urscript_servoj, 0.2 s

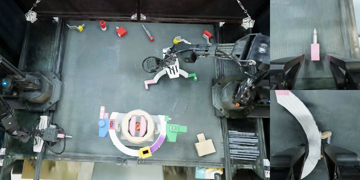R joints -24 11 32 1 47 -36, 134 -165 20, 0 0 -100, 98 21 0, 22. L joints -85 -4 59 49 41 -122, -211 351 19, -3 -49 -87, -100 6 1, 43. Camera -254 -10 1008, 27 1 -96, 4 -100 0
servoj([-0.4206, 0.1860, 0.5506, 0.0171, 0.8170, -0.6248]) # right
rq_move(162) # right
servoj([-1.4921, -0.0772, 1.0379, 0.8475, 0.7117, -2.1263]) # left
rq_move(70) # left

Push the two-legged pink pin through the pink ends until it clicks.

rq_move(255) # right
servoj([-1.4878, -0.0761, 1.0420, 0.8514, 0.7074, -2.1283]) # left
rq_move(255) # left
